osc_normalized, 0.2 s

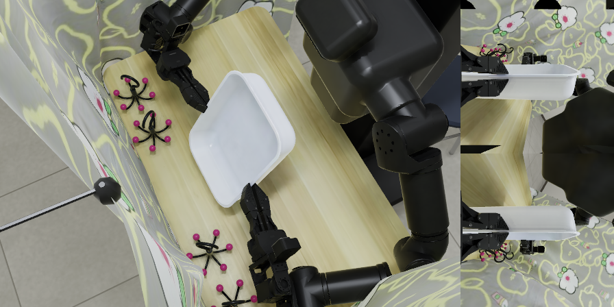R 327 -120 205, -17 98 -9, 88 19 44, 4. L 322 140 200, -19 -98 -10, -87 21 -45, 10. Camera 514 413 1316, -16 -32 -93, -90 45 0

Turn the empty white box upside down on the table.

[0.035, -0.003, -0.027, -0.001, 0.375, 0.010, 1.00, 0.036, -0.006, -0.024, -0.004, 0.384, -0.001, 1.00]
